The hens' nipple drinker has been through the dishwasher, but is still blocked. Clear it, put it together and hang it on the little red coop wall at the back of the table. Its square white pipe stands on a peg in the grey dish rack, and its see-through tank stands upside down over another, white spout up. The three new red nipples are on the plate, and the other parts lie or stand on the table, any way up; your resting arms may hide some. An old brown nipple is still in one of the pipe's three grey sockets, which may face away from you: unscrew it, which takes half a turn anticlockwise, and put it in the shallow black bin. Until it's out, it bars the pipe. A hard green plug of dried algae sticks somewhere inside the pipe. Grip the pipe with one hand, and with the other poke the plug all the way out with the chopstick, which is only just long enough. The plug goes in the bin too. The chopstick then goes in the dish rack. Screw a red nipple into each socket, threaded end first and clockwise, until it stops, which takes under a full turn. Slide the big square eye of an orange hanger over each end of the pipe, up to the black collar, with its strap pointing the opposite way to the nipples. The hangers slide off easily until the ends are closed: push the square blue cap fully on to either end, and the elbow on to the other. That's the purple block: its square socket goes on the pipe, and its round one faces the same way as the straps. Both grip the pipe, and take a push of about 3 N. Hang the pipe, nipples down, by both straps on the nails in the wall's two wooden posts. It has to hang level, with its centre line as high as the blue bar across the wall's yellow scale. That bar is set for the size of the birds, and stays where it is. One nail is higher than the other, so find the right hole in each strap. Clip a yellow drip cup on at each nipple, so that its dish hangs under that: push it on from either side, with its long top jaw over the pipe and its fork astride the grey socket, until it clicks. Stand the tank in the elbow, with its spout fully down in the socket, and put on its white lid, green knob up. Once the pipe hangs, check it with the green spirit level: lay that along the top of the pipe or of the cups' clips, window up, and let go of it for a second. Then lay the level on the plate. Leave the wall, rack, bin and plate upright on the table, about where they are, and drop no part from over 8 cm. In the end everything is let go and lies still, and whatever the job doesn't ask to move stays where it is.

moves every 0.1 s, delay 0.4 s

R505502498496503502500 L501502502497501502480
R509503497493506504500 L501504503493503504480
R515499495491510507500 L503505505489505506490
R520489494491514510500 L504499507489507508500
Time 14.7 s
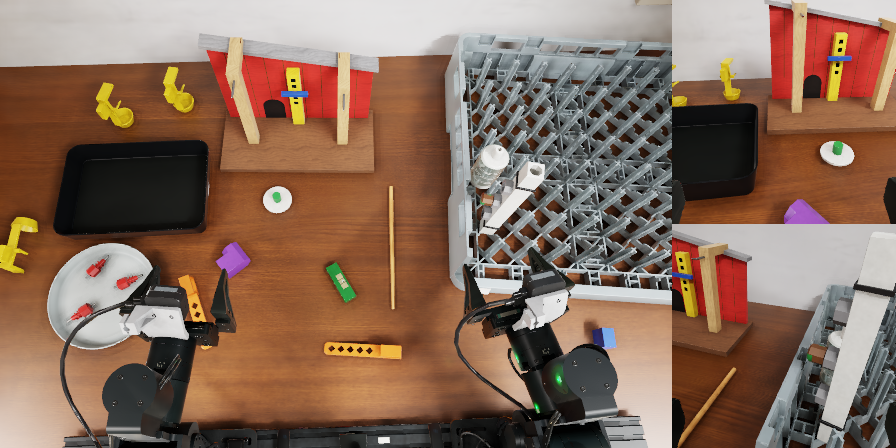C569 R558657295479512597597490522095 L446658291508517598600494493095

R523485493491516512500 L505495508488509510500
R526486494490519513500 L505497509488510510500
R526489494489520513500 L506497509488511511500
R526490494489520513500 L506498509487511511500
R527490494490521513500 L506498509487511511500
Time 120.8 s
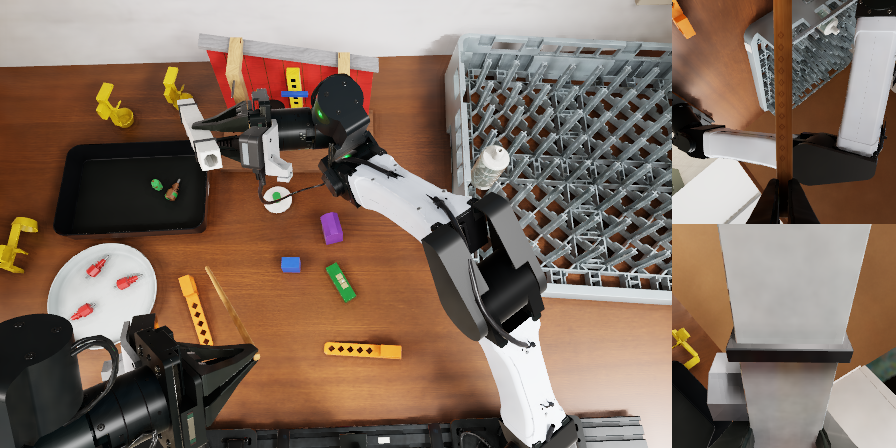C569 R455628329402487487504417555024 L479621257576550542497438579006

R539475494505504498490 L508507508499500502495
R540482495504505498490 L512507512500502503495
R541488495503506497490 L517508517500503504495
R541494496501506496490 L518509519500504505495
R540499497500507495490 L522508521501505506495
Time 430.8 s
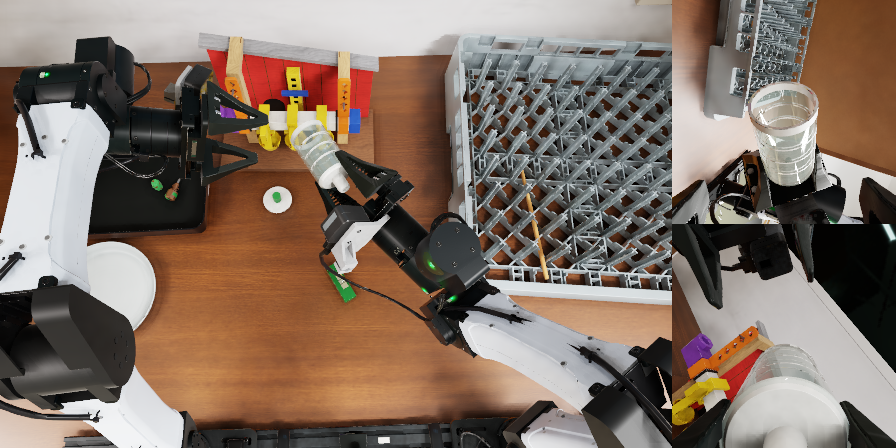C569 R496632318430484570550419531050 L476631326595530509528407523072

R502493500504502500490 L511498496
R502494500503502500490 L509498496
R502495500503502500490 L506497495
R501495500 L503496496
R501496500 L502496496
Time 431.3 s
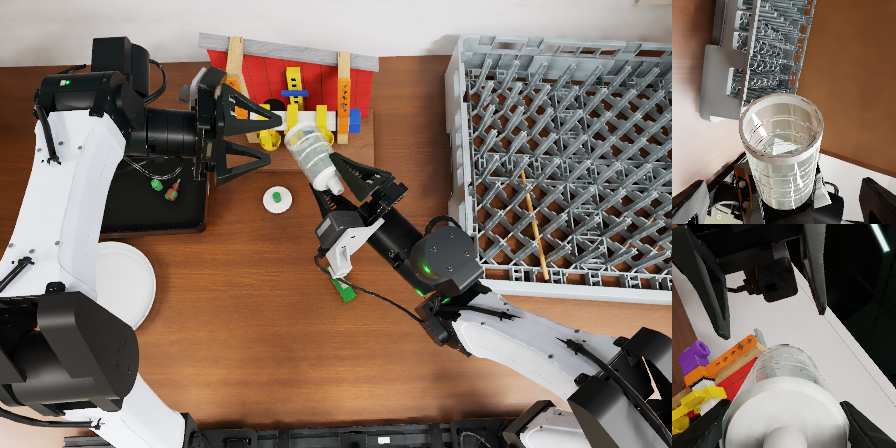C569 R495632317430483570549418529050 L480632327595530509527407523072

R501498500 L502496496
R500498500 L502496496
R500498500 L502496497
L502498498
hold
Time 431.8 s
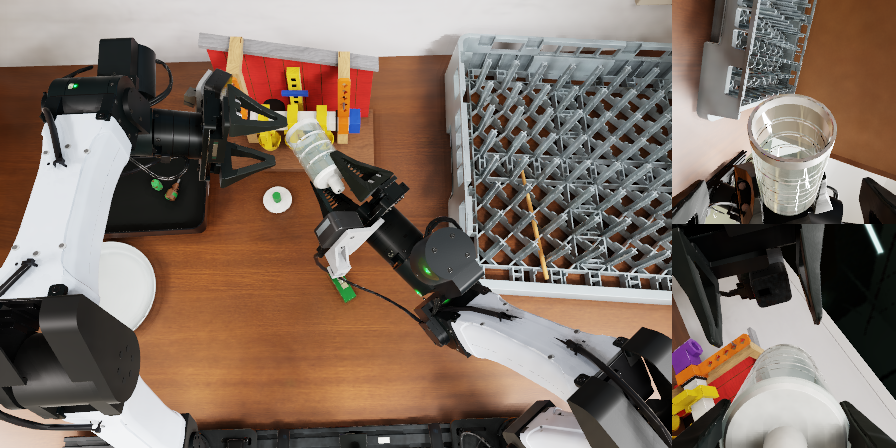C569 R495632318431482570549417526050 L481632326595530509527407525072

hold
hold
hold
L503501501502500498500
L506502502503499496500
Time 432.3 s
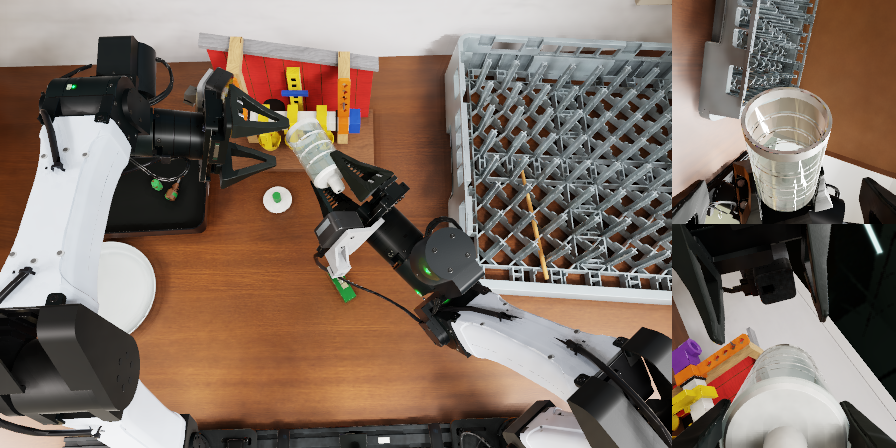C569 R495631318431481570549417526050 L481631325594532509529407523072

L511503501502499495500
L515502500500499494500
L517502499497499495500
L516502498495500496500
L513502498494500497500
L510502500495499497500
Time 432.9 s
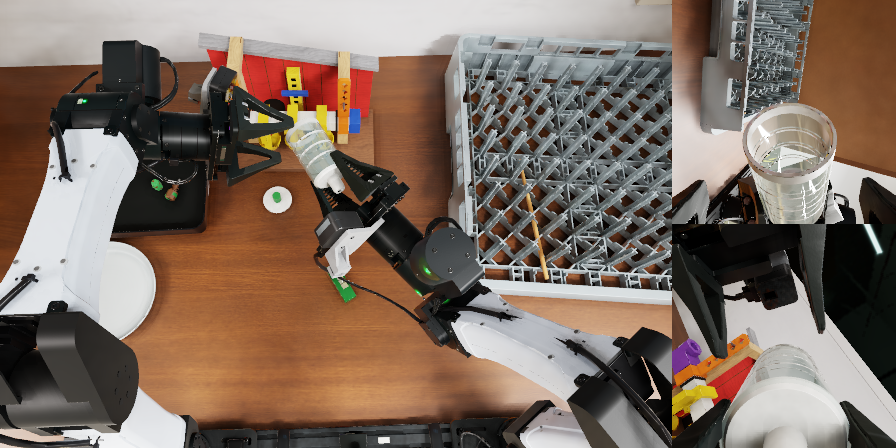C569 R495631318431481570549417526050 L484633328595529513527405514072

L506501500496499498500
L506501499496499499500
L507502500
L508503500
L507503501
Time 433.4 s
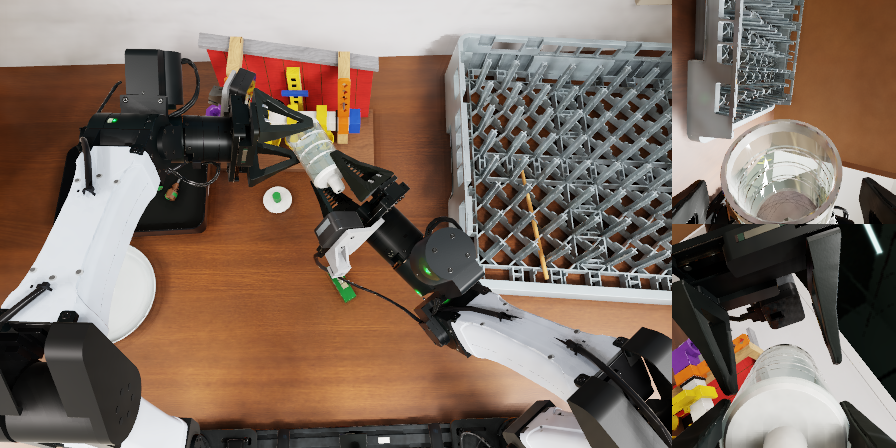C569 R495631318431481570549417526050 L490634328596526512524404516072

L504503501
L501502501
L500502501
hold
hold
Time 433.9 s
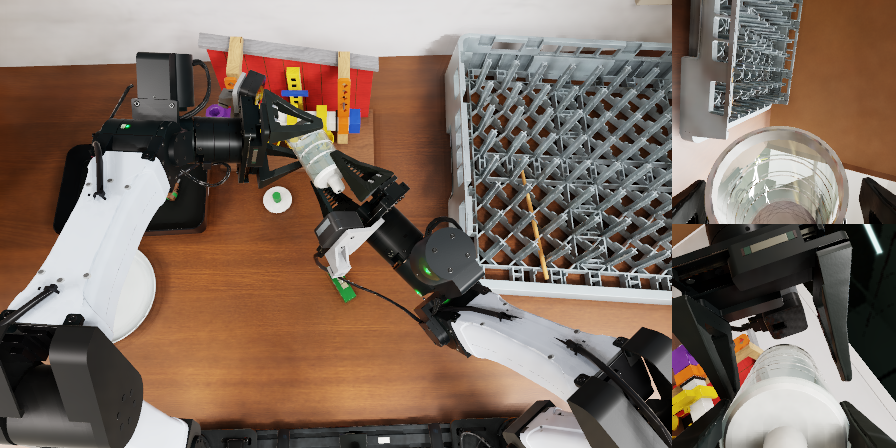C569 R495631318431481570549417526050 L493634328596525512523404517072

L500501501500500500464
L500501500500500500464
L500501500500500500483
L500501500500500500488
L500501500500500500488
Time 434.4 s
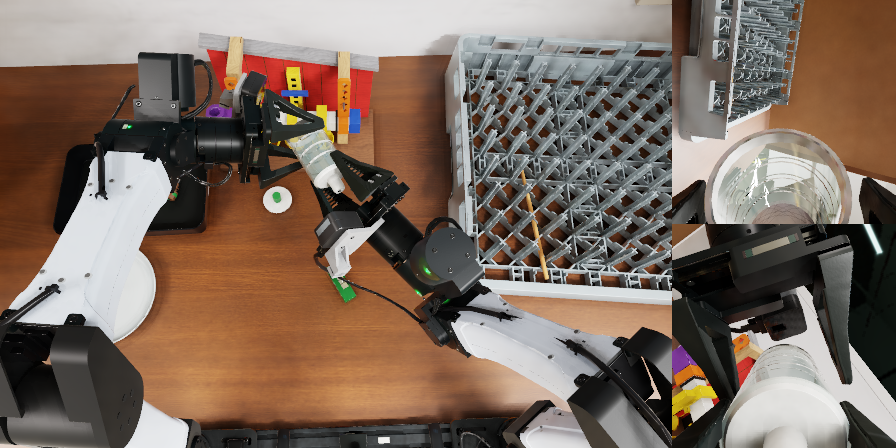C569 R495631318431481570549417526050 L493635328596526512523404519054

L500501500500500500488
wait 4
R500500500500500500523
R500500500500500501523
R500499500500500501516
L500497500
L500497500
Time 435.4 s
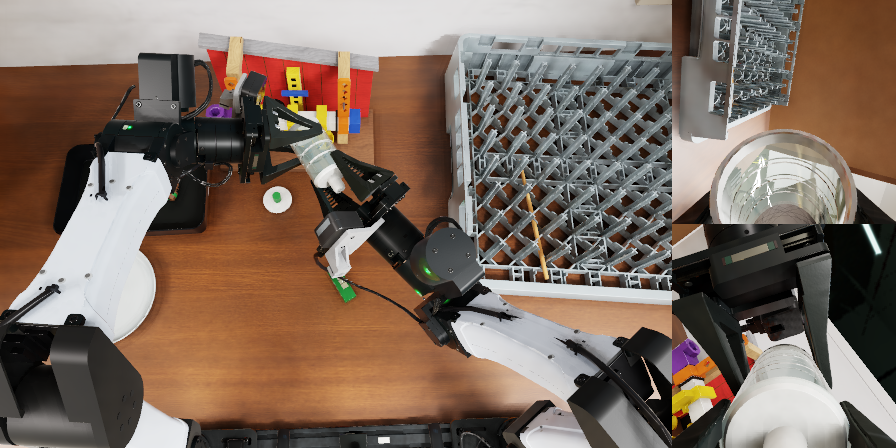C569 R496631318432481570549417526056 L493635328596526513523405519050

L500497500
R500501499 L500497500
R501501499 L500497500
R506503495 L500497500
R511504490 L500497500
R520508481 L500497500
R527511475 L500497500
R529513474498500499500 L497498503502501500490
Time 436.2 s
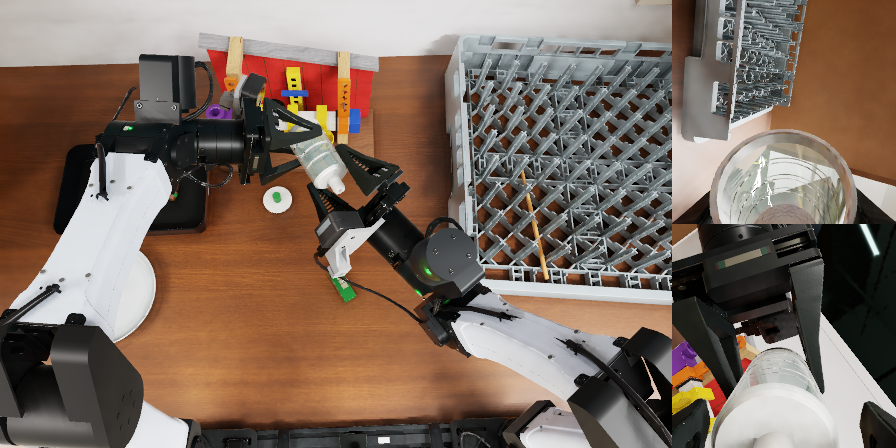C569 R496630318432480570550417525072 L493636328596526513524405519050

R529515477 L493498505504500501490
R522519488497502498500 L487498510509501503490
R514523497495504497500 L482501512512502504490
R503524510494505496500 L473502519519502507490
R497525519494507496500 L468506523523503508490
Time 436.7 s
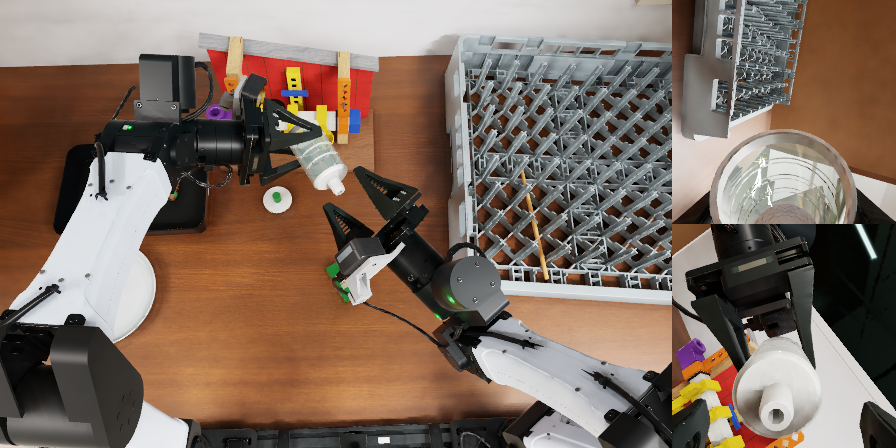C569 R503632308431479570550417525072 L493635328596526512524405518050

R493527528493508496500 L467507524526504509490
R492520531495509497500 L467507524528504510490
R490517530496509497500 L467508524528504511490
R489518529496509497500 L466508524528504512490
R490519529495509496500 L465509524527504512490
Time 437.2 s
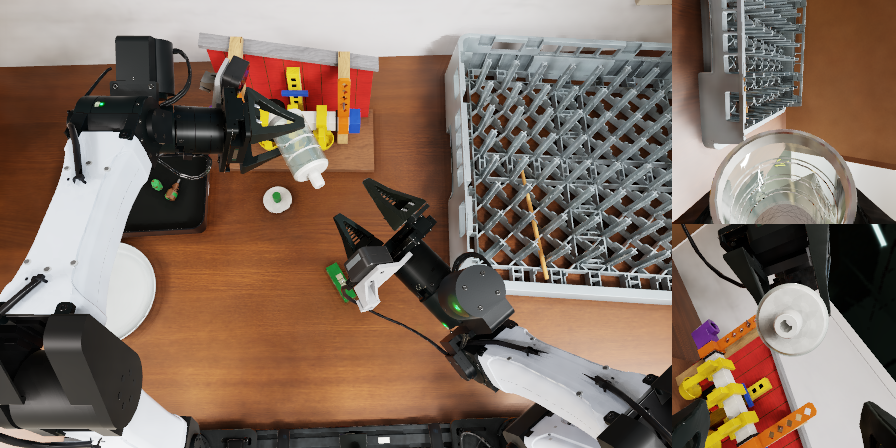C569 R504640311433486573548417528072 L484632332594531514531405500050

R490520529495509496500 L464510523527504512490
R490520529495509496500 L464510523527504512490
R490522528495509496500 L465510523526504512490
R491522525495508496500 L465510522525504512490
R493520523495508496500 L465510522525504512490
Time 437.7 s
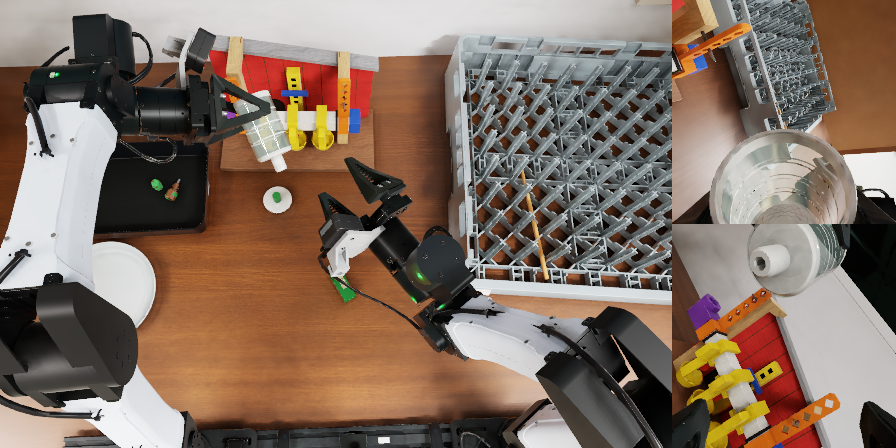C569 R498645322439492579548417529072 L472630339591536520541415467050

R496516517496506496500 L464510522525504511490
R498513512497505497500 L464510521524504511490
R500511507498504498500 L465511521523504511490
R501511505498503498500 L466511521524504511490
R501511503498502498500 L472514523524504511490
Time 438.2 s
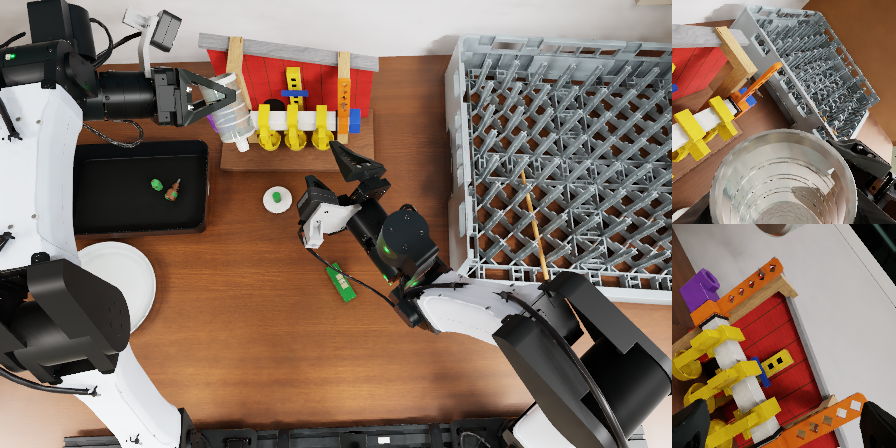C569 R493650332445498584548417529072 L460629346587540528548437440050

R501510503498502498500 L477516525523504511490
R501509503498502498500 L488519528523504510490
R501509503498502498500 L496522530522504510490
R501508502 L500529525515503508490
R500505501 L502537519508502505490
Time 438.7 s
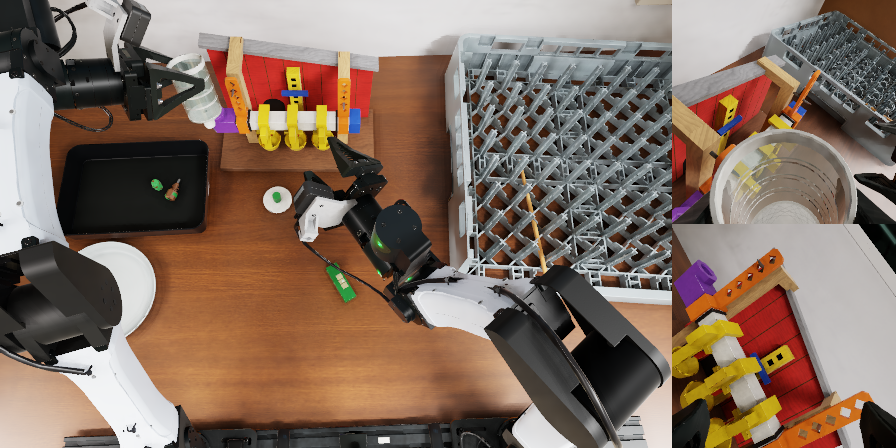C569 R493650333447498584548417529072 L450628354584541537551467421050

R500503500 L502537513502501503490
L502538508
L500535506497500501490
L499535506496500501490
L500533505496500501490
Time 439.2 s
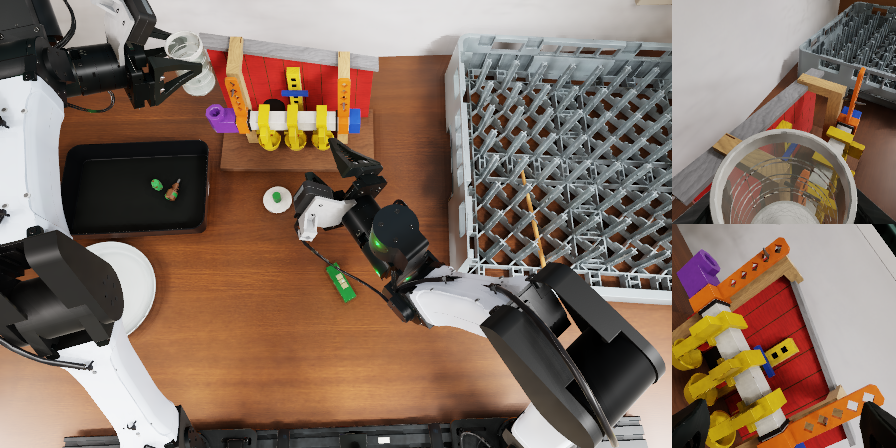C569 R493653333448500585547417529072 L449630363581537545549498413050

L500530505496499501490
L500530504495499500490
L499530503495499500490
L499530503495499500490
L499530502495499500490
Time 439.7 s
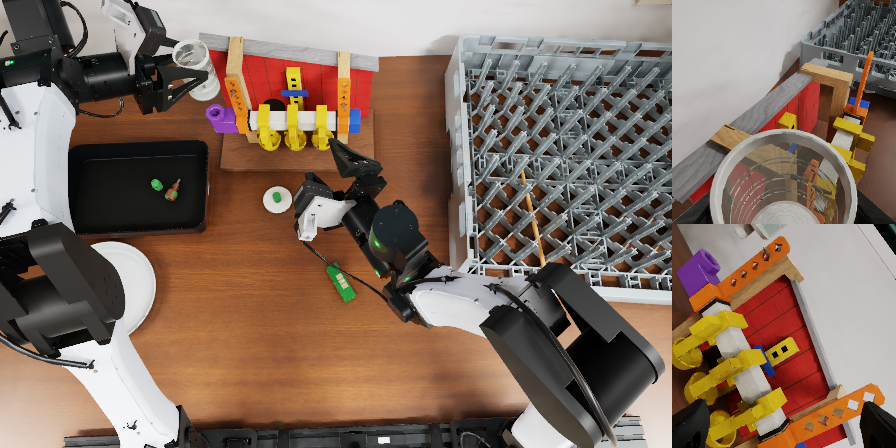C569 R493653333448500586547417529072 L449635364581537545549500413050

L499526502495499500490
L499523502495499500490
L499521503496499500490
L499521503496499500490
L499521502496499500490
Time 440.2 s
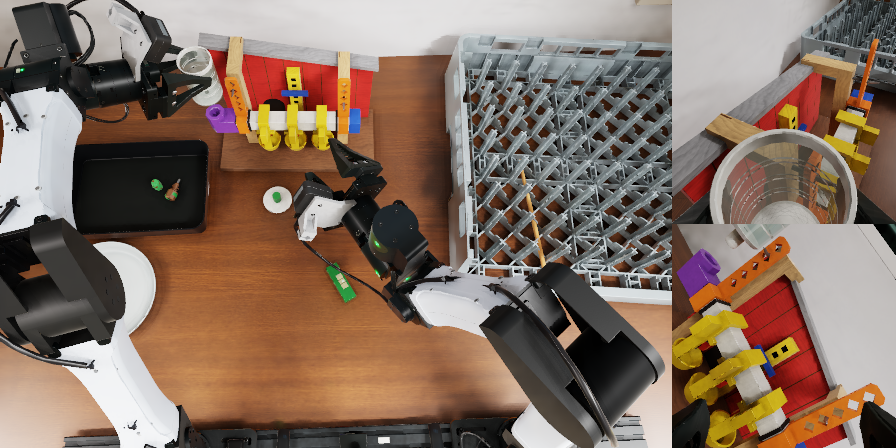C569 R493653333448500585547417529072 L449638364581538545549499413050

L499521502495499500490
L499518502495499500490
L500513502497499500490
L500507500
hold
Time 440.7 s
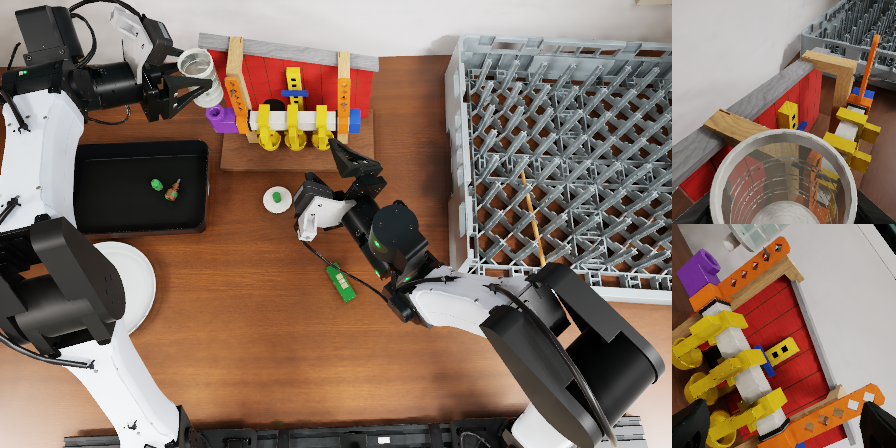C569 R493653333448500585547417529072 L449640364581538545549499413050

hold
hold
hold
hold
hold
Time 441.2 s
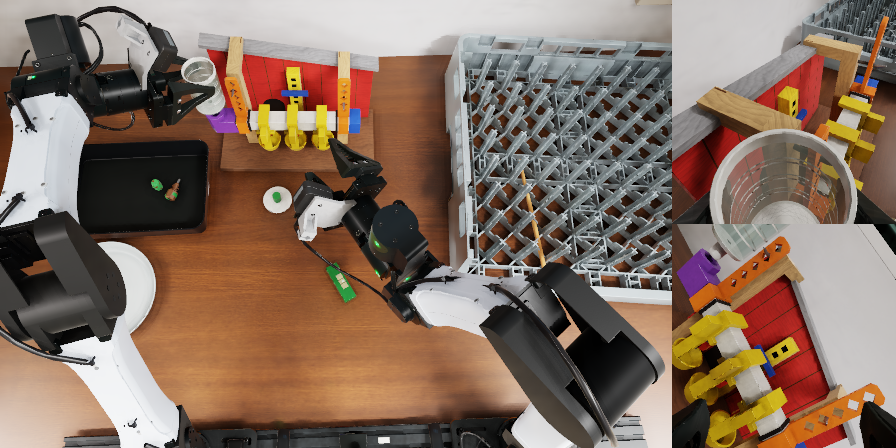C569 R493653333448500585547417529072 L449644365580539545550496413050

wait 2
L498499499503500498490
L496500498505500497490
L494499494506500495490
L494494493506500496490
L495489493504500497490
L495480494504500498490
L495477494504500499490
L495477494504500499490
L495477495504500499490
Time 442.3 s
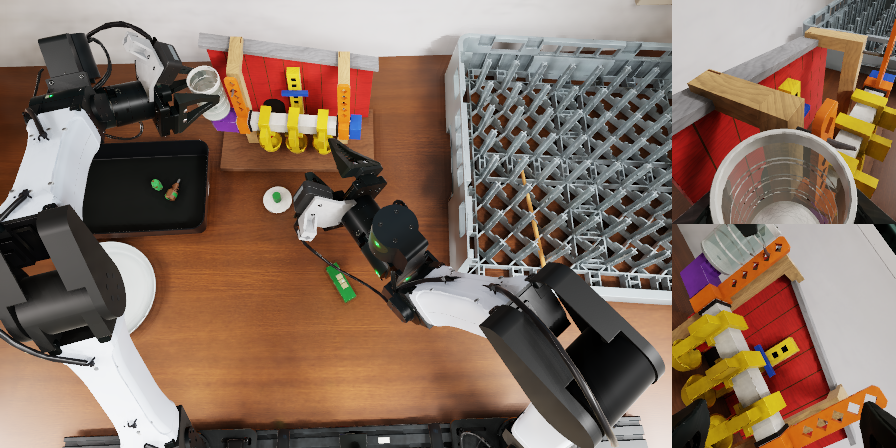C569 R493653333448500585547417529072 L449650365582535546549499413050

L496480495504500499490
L498486496
L498495498
L499502500
L499505501
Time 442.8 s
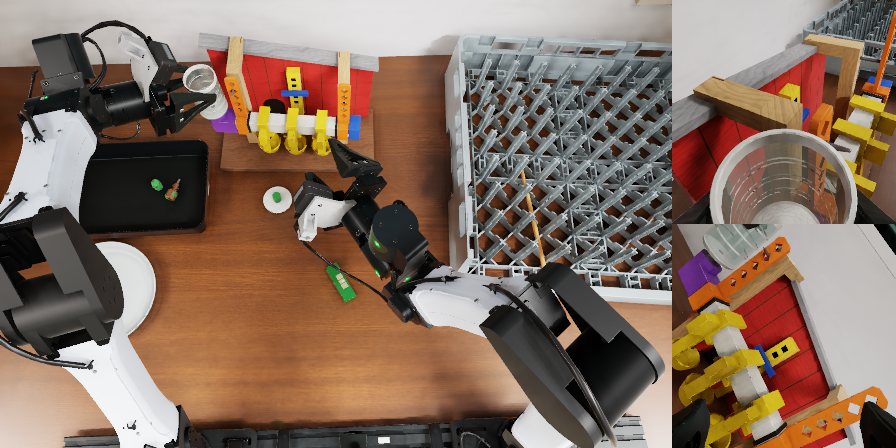C569 R493653333448500585547417529072 L448645364582532547549501413050

L499505501
L499504501
L499504501
L499504501
L499504501
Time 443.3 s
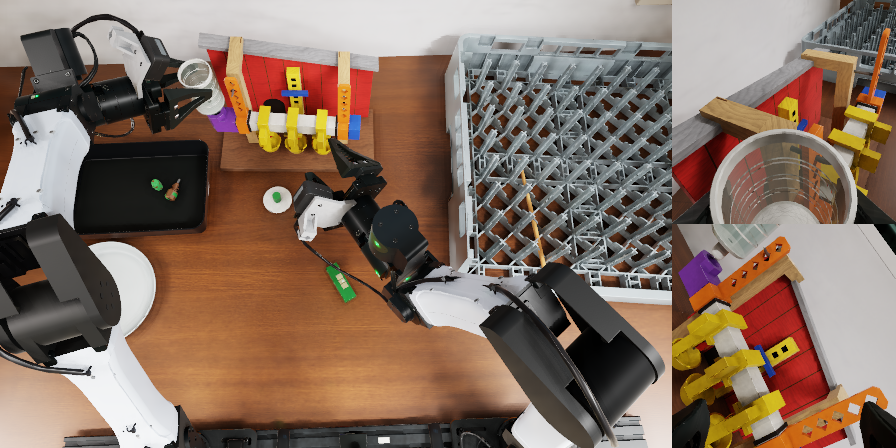C569 R493653333448500585547417529072 L448643363583531547549502413050

L499503502
L499503501
L499503502
L499503502
L499503501
L500503501
L500502501
L500502501
L500502501
L500502501
L502502502499500501490
L505503503498501501490
L505502503
L505500504
L504497504
L505497503
L505497503
L505497503
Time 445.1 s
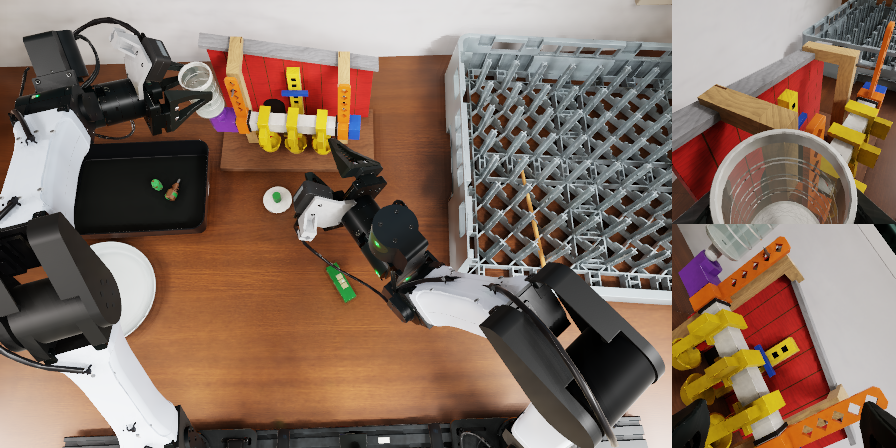C569 R493653333448500585547417529072 L448645364582533547550499413050

L503498502
L503499501
L503500500
L503500500
L502500500
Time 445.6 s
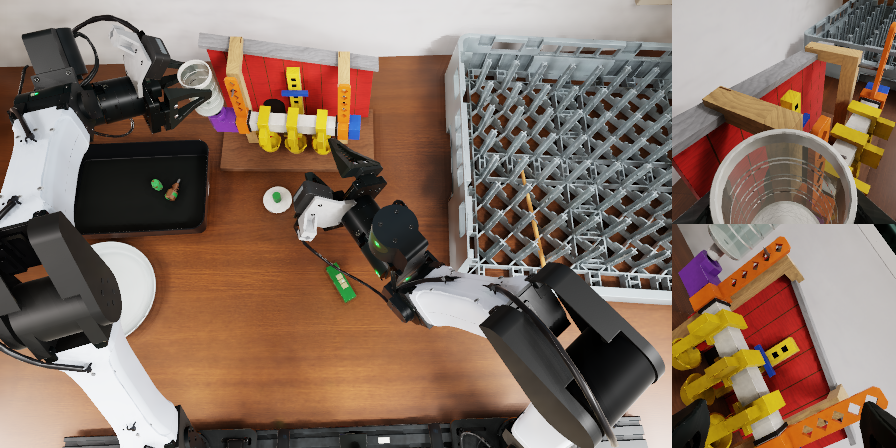C569 R493653333448500585547417529072 L447644364582533547550500413050

hold
hold
hold
L500502501
L500504501
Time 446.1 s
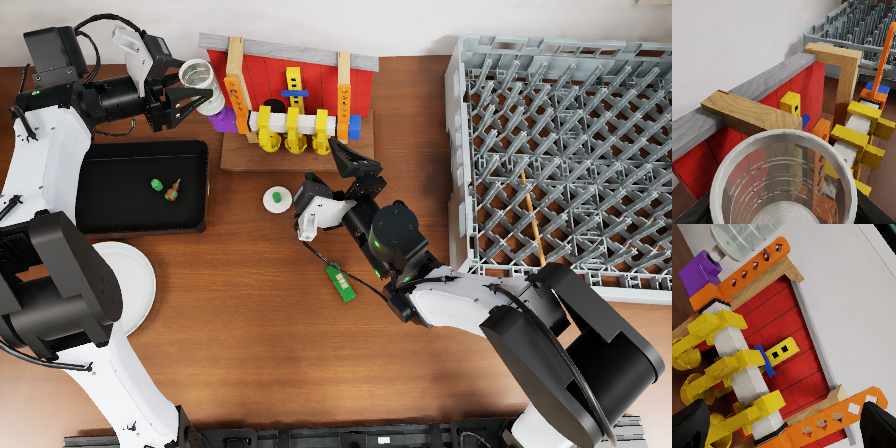C569 R493653333448500585547417529072 L448644364582533546549500413050

L500507501499500499490
L500509501498500499490
L500509501
L500510501
L499510501498500499490
L499509501
L499509501498500499490
L499508501
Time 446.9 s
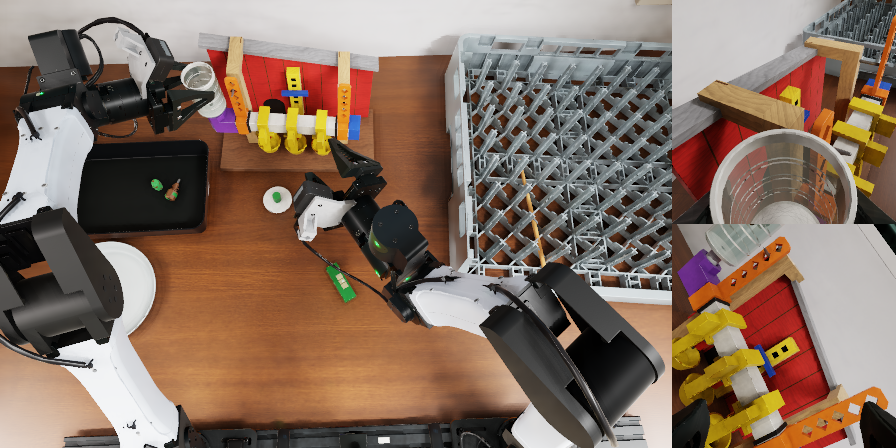C569 R493653333448500585547417529072 L448647365582534546549498413050

L499505500
L499503500
L499502500
L499502500
L499502500
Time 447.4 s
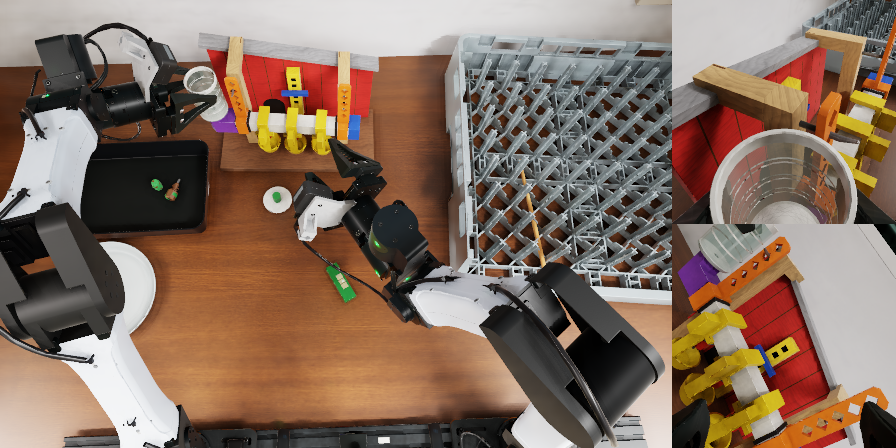C569 R493653333448500585547417529072 L448650365583534545549496413050

L499502500
L499502500
L499502500
L499502500
L499502499
hold
hold
hold
L501502499
L501502499
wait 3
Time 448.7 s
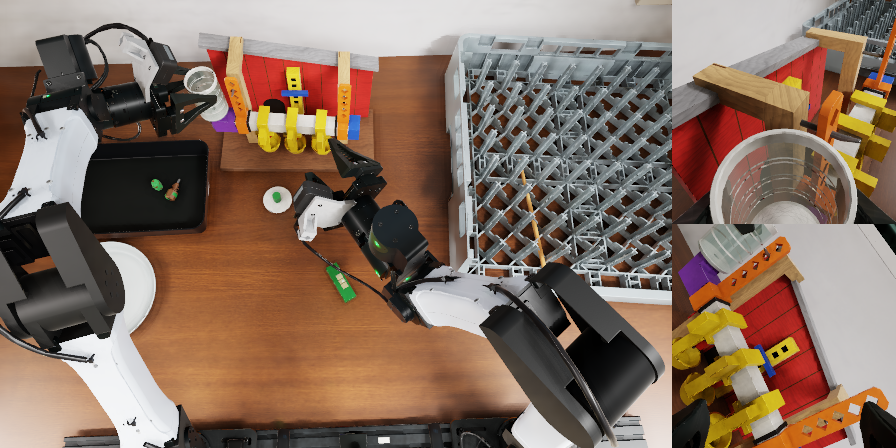C569 R493653333448500585547417529072 L448650365583534545549497413050

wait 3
R502504503498502503460
R504509506495505506460
R507517510491509510460
R510518514489512514474
R512519516488515517484
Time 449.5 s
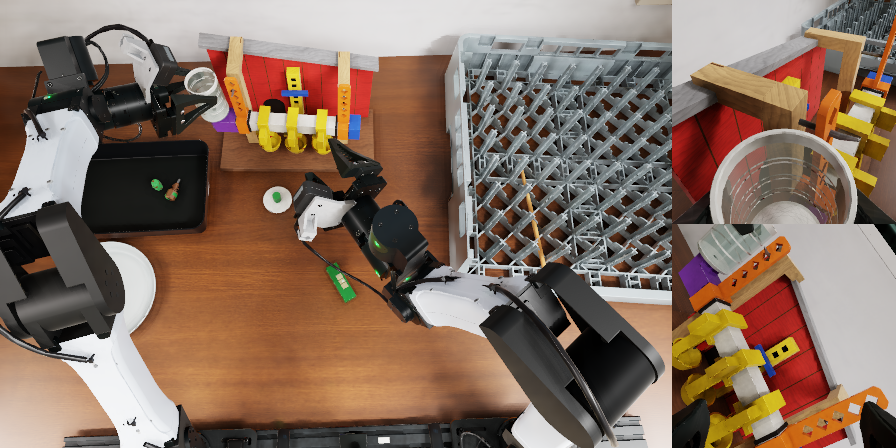C569 R493653333448501585547417529052 L448650365583533545548497413050

R513516519488517520500
R513512521488518521500
R513509523489518521500
R511505523491515519500
R510502523494513517500
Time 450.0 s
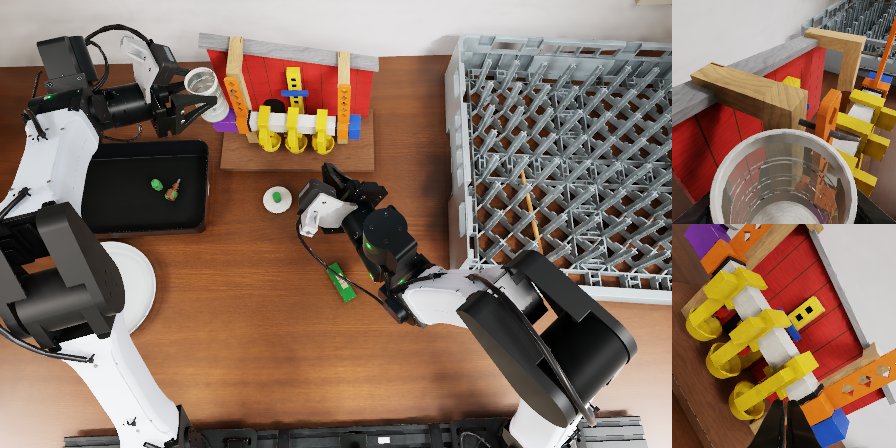C569 R496666336459511590558427535003 L448650365583533545548497413050

R508496524497510513500
R506492524499507510500
R505490521501505508500
R507489521501505506500
R506490519501504505500
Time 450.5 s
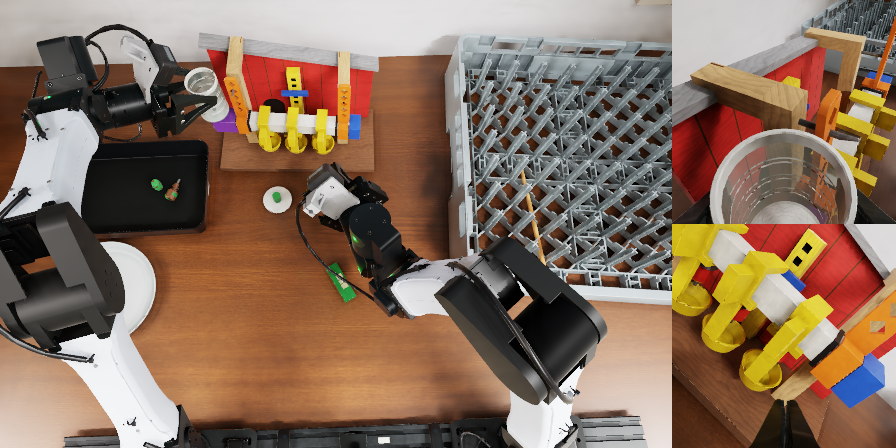C569 R499673341470518594574442534003 L448650365583533545548497413050

R505489520502503504500
R505489518502503504500
R505491518502502504500
R504490518502502504500
R503490517502502504500
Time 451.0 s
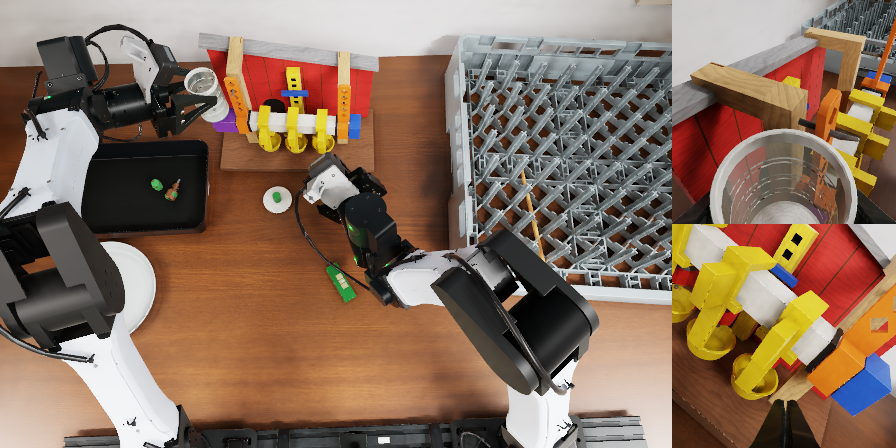C569 R499672345473518594576444533003 L448650365583533545548496413050

R503490514502501504500
R502490511502501504500
R503491510502501503500
R503491510502501503500
R502491510502501503500
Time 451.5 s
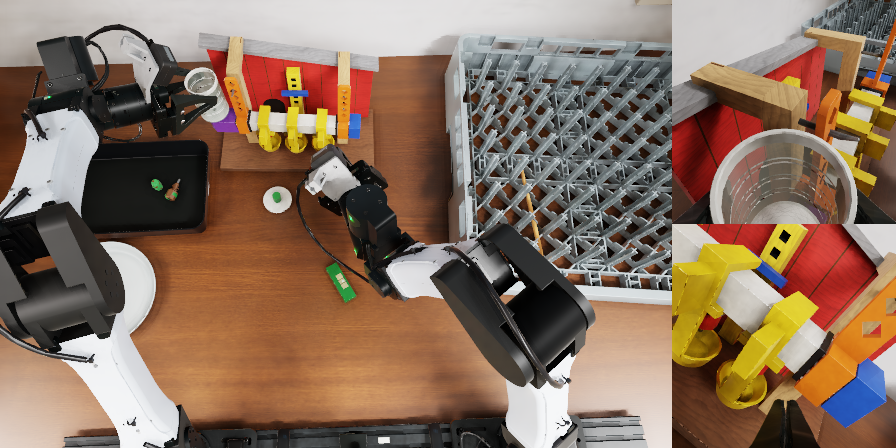C569 R500672348474518595577444532003 L448650365583533545548496413050

R502492508501501503500
R501495505
R500497502
hold
hold
